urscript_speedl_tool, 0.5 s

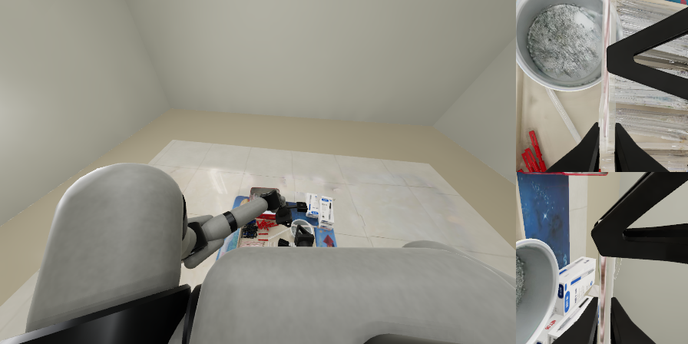R 193 661 287, 2 31 95, 0 -95 31, 8. L 145 659 302, 41 88 -24, -6 -24 -97, 9. Base. Camera 808, 0 71 70, 100 0 0

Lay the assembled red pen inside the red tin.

speedl(in_tool([0.001, 0.000, 0.000, 0.00, 0.00, 0.00]), a=5) # right
rq_move(190) # right
speedl(in_tool([0.000, 0.000, 0.000, 0.00, 0.00, 0.00]), a=5) # left
rq_move(239) # left
set_base([0.000, 0.000, 0.000])
